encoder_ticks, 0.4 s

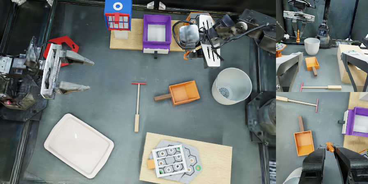R joints -27 -11 20 14 57 -45, 136 -109 207, 0 45 -89, 97 21 11, 8. L joints 2 -56 72 1 -15 -4, 9 177 272, 2 -100 -3, -100 -2 6, 65. Camera -225 24 916, 29 2 -96, 10 -99 1
1745,1922,2270,2207,2694,1536,8,2069,1410,2864,2056,1882,2004,65

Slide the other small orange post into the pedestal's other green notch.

1622,1892,2308,2256,2707,1431,0,2069,1410,2864,2056,1882,2004,65
